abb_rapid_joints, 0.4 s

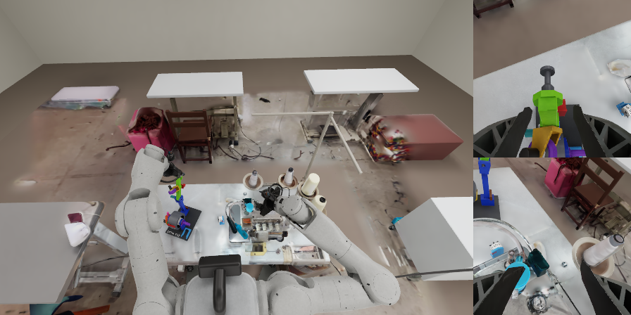R joints 33 -1 -20 -132 73 48 15, 415 -167 360, 61 47 -64, 74 -62 26, 57. L joints -50 -85 101 -67 -140 39 -45, 577 257 357, 32 -14 -94, -38 -93 1, 45. Camera -71 -56 1216, 66 -2 -75, -5 -100 -2
T_ROB_R: MoveAbsJ [33.4,-0.6,-19.9,-132.0,73.1,48.1,15.1], vmax, fine, tool0;
T_ROB_R: g_MoveTo 57.3;
T_ROB_L: MoveAbsJ [-50.1,-84.9,101.2,-67.4,-140.0,39.3,-45.4], vmax, fine, tool0;
T_ROB_L: g_MoveTo 45.0;

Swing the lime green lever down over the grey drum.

T_ROB_R: MoveAbsJ [27.1,9.4,-10.4,-117.2,60.0,52.6,44.6], vmax, fine, tool0;
T_ROB_R: g_MoveTo 63.0;
T_ROB_L: MoveAbsJ [-50.0,-85.4,101.9,-67.4,-140.4,39.1,-45.7], vmax, fine, tool0;
T_ROB_L: g_MoveTo 46.5;
